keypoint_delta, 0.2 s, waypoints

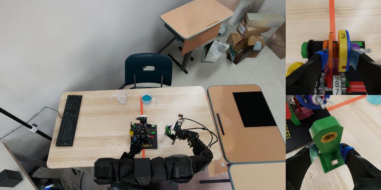R 146 1163 384, -77 50 40, 45 -1 89, 36. L -12 1118 405, 1 76 64, 100 0 -1, 35. Camera 1242, -1 87 50, 100 2 0

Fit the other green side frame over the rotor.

R469511525504501505488502481 L500500500484501499512501499
